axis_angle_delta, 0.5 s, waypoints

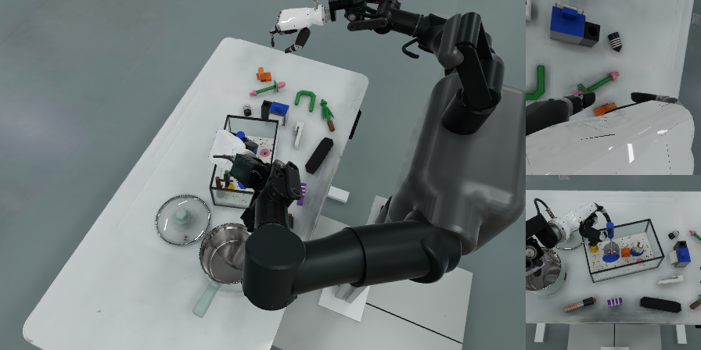R 485 -347 203, 28 44 -85, 90 20 39, 37, tips -29 95 192, -31 165 205, -32 117 142, -51 122 141, -69 129 139. L 431 35 238, 6 -78 -62, 100 3 6, 21, tips 12 103 199, 12 157 208, 20 115 147, 38 118 146, 56 125 146. Camera 148 525 1002, 21 -46 -86, -91 -41 0

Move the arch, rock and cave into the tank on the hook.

right position: 0.0 0.0 -0.1; rotation: -0.62 0.51 -0.60 0.5; gripper: 4.0; thumb: 0.0 0.1 0.0; index: 0.0 -0.1 0.0
left position: -0.2 -0.1 -2.7; rotation: 0.34 0.83 0.45 0.8; gripper: 0.0; thumb: 0.0 -0.2 0.0; index: 0.0 -0.1 0.0
